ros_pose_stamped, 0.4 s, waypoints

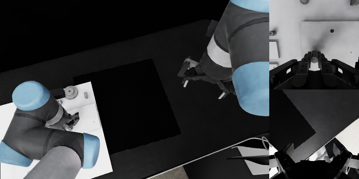R 323 -247 301, -3 0 -100, -66 -76 1, 85. L 430 174 53, 0 0 -100, -2 -100 0, 15. Camera 159 -1 775, 42 -14 -90, -32 -95 0
right_pose: {position: {x: 0.3234, y: -0.2466, z: 0.3015}, orientation: {x: 0.937, y: -0.350, z: -0.013, w: 0.003}}
right_gripper: {position: 0.0849}
left_pose: {position: {x: 0.4295, y: 0.1736, z: 0.0526}, orientation: {x: 1.000, y: -0.012, z: -0.001, w: 0.001}}
left_gripper: {position: 0.0146}

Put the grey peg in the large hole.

right_pose: {position: {x: 0.3233, y: -0.2466, z: 0.3014}, orientation: {x: 0.937, y: -0.350, z: -0.013, w: 0.003}}
left_pose: {position: {x: 0.4253, y: 0.1802, z: 0.0901}, orientation: {x: 1.000, y: -0.012, z: 0.000, w: 0.001}}
left_gripper: {position: 0.0000}
